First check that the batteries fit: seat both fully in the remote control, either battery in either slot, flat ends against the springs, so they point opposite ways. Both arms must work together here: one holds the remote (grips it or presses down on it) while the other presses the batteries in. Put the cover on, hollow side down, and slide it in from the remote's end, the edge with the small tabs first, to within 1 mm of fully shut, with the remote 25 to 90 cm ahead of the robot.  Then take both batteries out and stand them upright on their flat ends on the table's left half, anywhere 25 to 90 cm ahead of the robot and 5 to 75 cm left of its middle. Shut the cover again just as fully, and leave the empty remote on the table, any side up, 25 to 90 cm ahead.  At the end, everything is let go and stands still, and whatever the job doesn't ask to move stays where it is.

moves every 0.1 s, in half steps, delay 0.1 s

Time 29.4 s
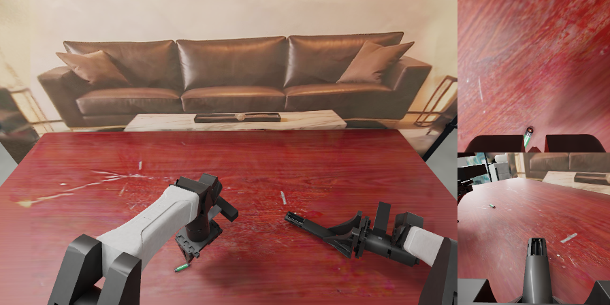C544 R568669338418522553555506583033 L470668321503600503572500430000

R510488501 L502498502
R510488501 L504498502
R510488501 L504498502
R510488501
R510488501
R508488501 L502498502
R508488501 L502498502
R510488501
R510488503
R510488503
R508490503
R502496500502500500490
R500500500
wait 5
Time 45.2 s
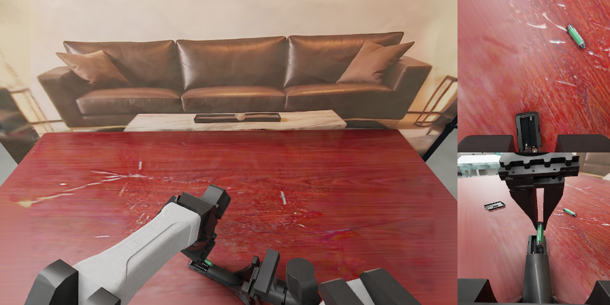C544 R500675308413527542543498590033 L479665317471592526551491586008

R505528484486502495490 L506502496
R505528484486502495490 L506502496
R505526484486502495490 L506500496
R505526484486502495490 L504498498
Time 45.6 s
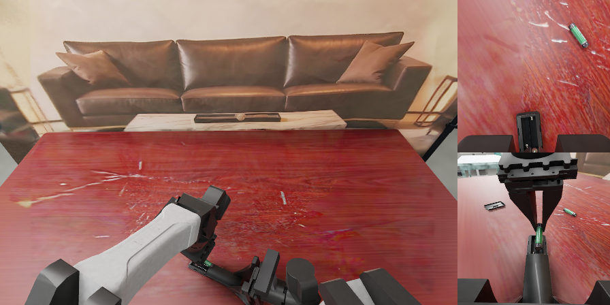C544 R500675308413527542543498590033 L479666317472592525550491586008

R505528484486502495490
R505526484486502495490
R505528484486502495490
R505528484486502495490
R505528484486502495490 L492502505500498500493
R505526484486502495490 L483508509498496500493
R505528484486502495490 L473512512498492502493
R505528484486502495490 L465516513496490502493
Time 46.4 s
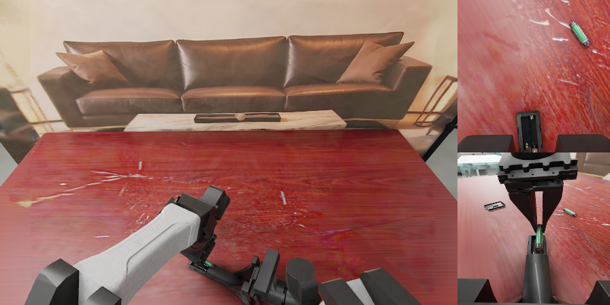C544 R500675308413527542543498590033 L479666317472593525549491587008

R505528484486502495490 L461520513496490502493
R505526484486502495490 L463520511494490502493
R505526484486502495490 L475518506496494502493
R505528484486502495490 L486516501496498504493
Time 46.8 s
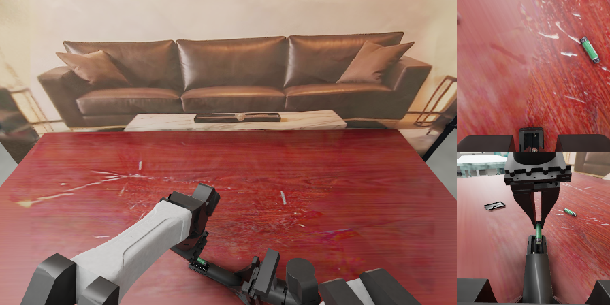C544 R500675308413527542543498590033 L474668319470593521543493590008

R505528484486502495490 L494516498494500504493
R505528484486502495490 L494520498494500504493
R505526484486502495490 L494522496494500504493
R505528484486502495490 L494518498494500504493
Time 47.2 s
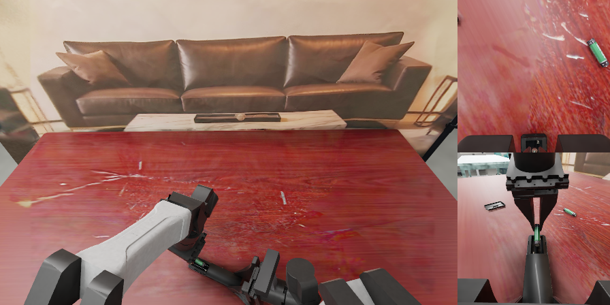C544 R500675308413527542543498590033 L473670319470593519543495590008

R505528484486502495490 L494514498
R505528484486502495490 L494516498
R505528484486502495490 L498502498498500498493
R505526484486502495490 L502490498500498494493
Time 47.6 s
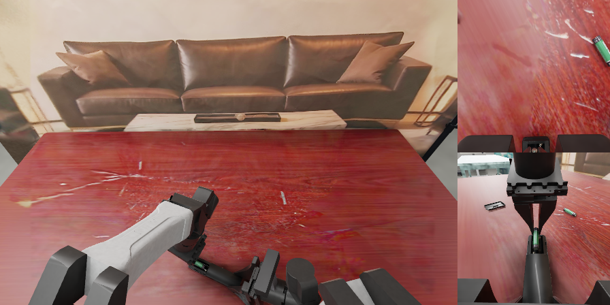C544 R500675308413527542543498590033 L473672318469593518543497590008

R505528484486502495490 L502490496501498490493
R505528484486502495490 L502492494501496490493
R505526484486502495490 L516490481497500488493
R505528484486502495490 L528484472493504487493
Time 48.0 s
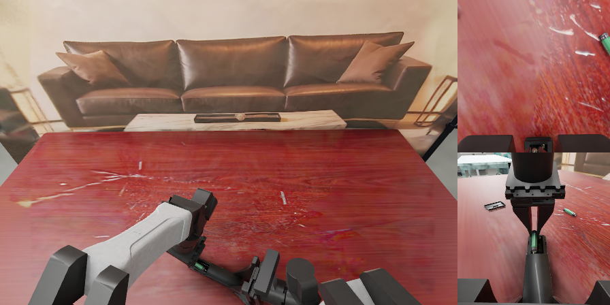C544 R500675308413527542543498590033 L473674317471594516542498591008

R505526484486502495490 L530482472493504487493
R505526484486502495490 L526492470489506489493
R505528484486502495490 L525504468487506491493
R505526484486502495490 L522502470487506493493
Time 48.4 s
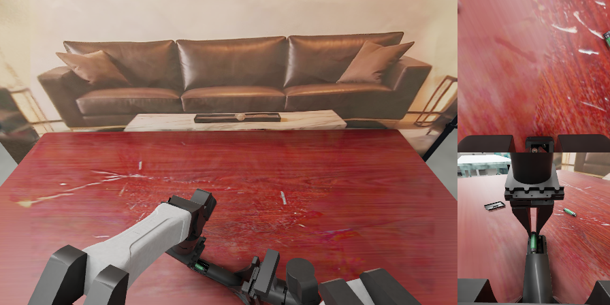C544 R500675308413527542543498590033 L473674317472595515542498591008

R505526484486502495490 L516502477490504495493
R505528484486502495490 L509502483492504497493
R505528484486502495490 L507502489494502498493
R505528484486502495490 L503502492
R505526484486502495490 L500500498496502500493
R505526484486502495490 L496500502498500500493
R505528484486502495490 L494500506
R505528484486502495490 L496500504
R505526484486502495490
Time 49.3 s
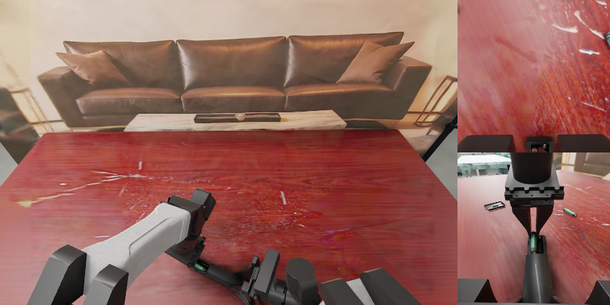C544 R500675308413527542543498590033 L473674317472595515541498591008

R505528484486502495490
R505528484486502495490
R505528484486502495490
R505526484486502495490
R505526484486502495490
R505528484486502495490
R505528484486502495490
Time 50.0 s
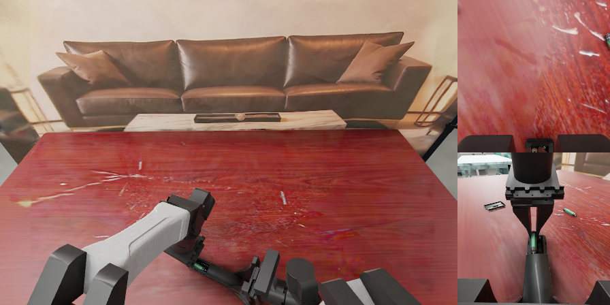C544 R500675308413527542543498590033 L473674317472595515541498591008

R505528484486502495490
R505526484486502495490
R505526484486502495490
R505528484486502495490
R505528484486502495490 L502500500502498500514
R505528484486502495490 L502500500502498500512
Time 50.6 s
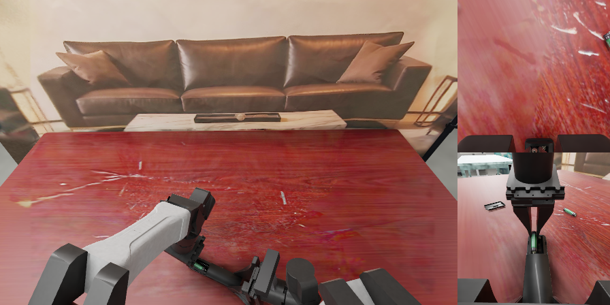C544 R500675308413527542543498590033 L473674317472595515542498591008

R505526484486502495490 L502468506504500498512
R505526484486502495490 L499436512508500499500
R505528484486502495490 L495426510510500499500
R505528484486502495490 L494426504508500499500
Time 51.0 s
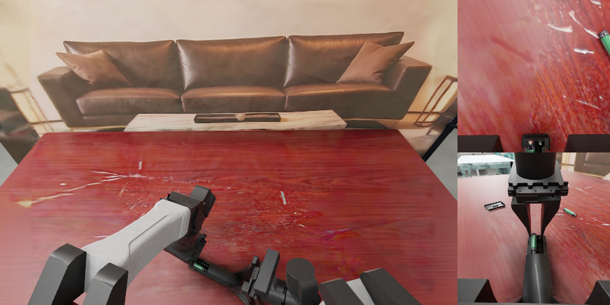C544 R500675308413527542543498590033 L474672319474595515542497591018

R505526484486502495490 L489440493
R505526484486502495490 L489448491
R505528484486502495490 L487466493506498502482
R505528484486502495490 L487478493504500502482
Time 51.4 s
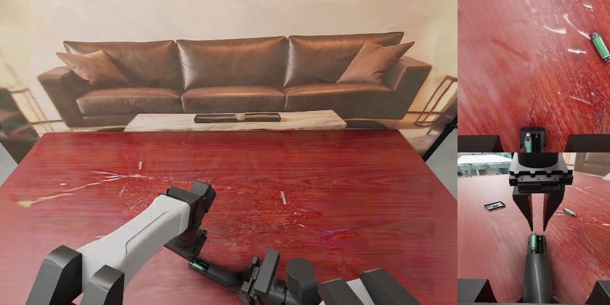C544 R500675308413527542543498590033 L475669319475596514542497591012

R505526484486502495490 L487486493504500504494
R505526484486502495490 L485492493
R505528484486502495490 L485498493
R505528484486502495490 L487502493
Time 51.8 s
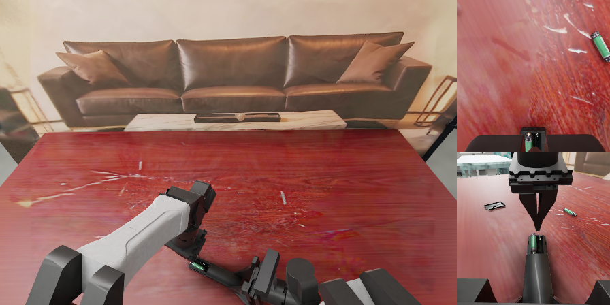C544 R500675308413527542543498590033 L475669318475596514542498591000

R505528484486502495490 L486504495504500504500
R505526484486502495490 L488504499
R505528484486502495490 L490506501
R505526484486502495490 L490510501
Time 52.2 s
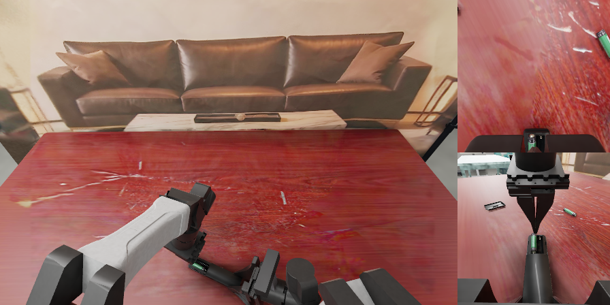C544 R500675308413527542543498590033 L474670317474596513542499591000

R505526484486502495490 L488508501
R505526484486502495490 L488506499
R505528484486502495490 L488504499
R505528484486502495490 L488504497
